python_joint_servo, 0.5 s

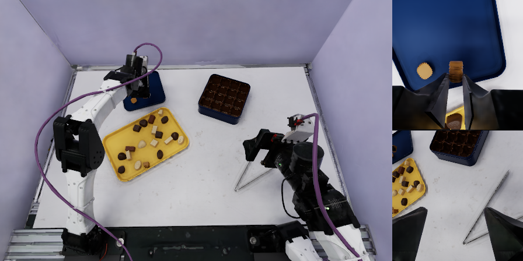R joints 12 42 42 -27 -1 24, 261 -229 216, 86 20 -46, 3 -93 -36, 86. L joints -14 139 120 -37 -9 -11, 567 182 57, 58 1 -81, 0 -100 -2, 19. Camera 25 -43 803, 44 1 -90, -1 -100 -1
right.servo_j([0.213, 0.734, 0.731, -0.475, -0.017, 0.415])
right.gripper.move(0.086)
left.servo_j([-0.252, 2.422, 2.100, -0.649, -0.157, -0.187])
left.gripper.move(0.019)

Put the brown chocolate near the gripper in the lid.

left.servo_j([-0.238, 2.471, 2.087, -0.589, -0.138, -0.177])
left.gripper.move(0.013)
